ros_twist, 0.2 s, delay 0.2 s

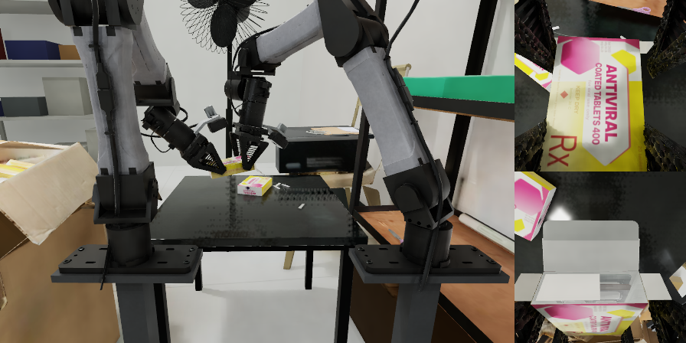R 291 69 115, -9 21 -97, -96 -29 3, 88. L 278 129 106, 21 -71 -68, -95 -30 2, 71. Camera -423 26 280, 97 1 -26, 1 -100 -1

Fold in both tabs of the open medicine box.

right_twist: {linear: {x: 0.010, y: -0.029, z: 0.011}, angular: {x: 0.38, y: 0.10, z: 0.03}}
right_gripper: {position: 0.088}
left_twist: {linear: {x: 0.000, y: 0.000, z: -0.002}, angular: {x: 0.00, y: 0.00, z: 0.00}}
left_gripper: {position: 0.066}
